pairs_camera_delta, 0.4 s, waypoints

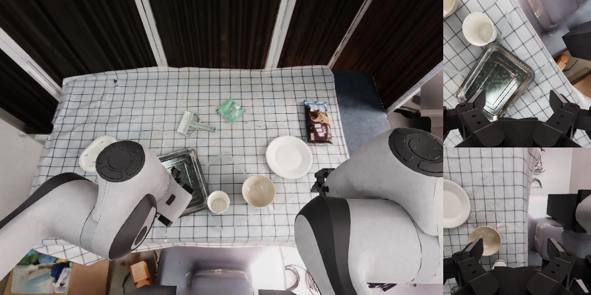R 228 146 564, 1 44 90, -1 90 -44, 85. L -147 140 651, 0 37 93, -57 76 -31, 85. Camera 885, -1 -40 -92

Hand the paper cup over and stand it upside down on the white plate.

L: position x=+125 y=+20 z=+102 rotation rx=-1.4 ry=+14.0 rz=+31.9
